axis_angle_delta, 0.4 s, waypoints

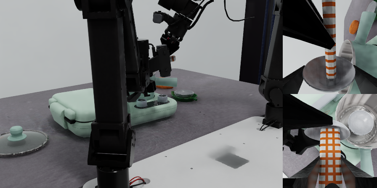R 256 -52 205, 34 33 -88, 70 -72 0, 33. L 286 -8 192, 70 -72 -2, -14 -11 -98, 77. Camera -440 593 361, 75 -61 -27, -63 -78 0

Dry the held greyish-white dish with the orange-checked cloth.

right position: -0.5 1.0 0.1; rotation: 0.34 -0.89 0.30 0.9; gripper: 2.1
left gripper: 6.5
